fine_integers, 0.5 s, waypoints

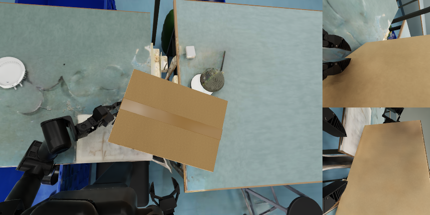R 76 -287 74, 97 18 -14, 18 -98 0, 94. L 442 -88 66, 54 -66 -53, -79 -62 -3, 16. Camera 304 -200 857, 16 -11 -98, -2 -99 11
7588,-28726,7400,-22762,-1996,-19769,9440,44166,-8836,6607,21935,-10849,12299,1639

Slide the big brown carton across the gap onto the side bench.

7601,-28713,7393,-22756,-1993,-19773,9440,41357,-12415,6744,21196,-11161,11986,1934
